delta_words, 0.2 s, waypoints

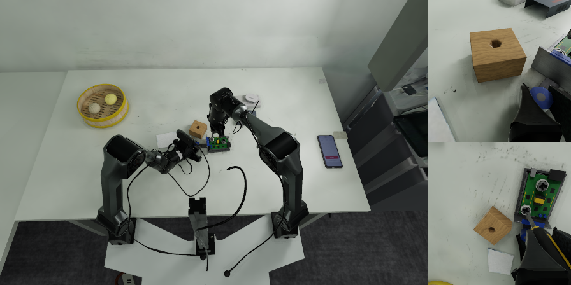R 15 842 547, -9 99 11, 28 14 -95, 23. L -63 953 531, 54 52 67, 78 0 -63, 24. Camera 972, 1 87 50, 100 -1 0

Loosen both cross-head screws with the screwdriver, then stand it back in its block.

R left 2 down 8 near 2 tipnear 1 close 23 L tipaway 0 close 24
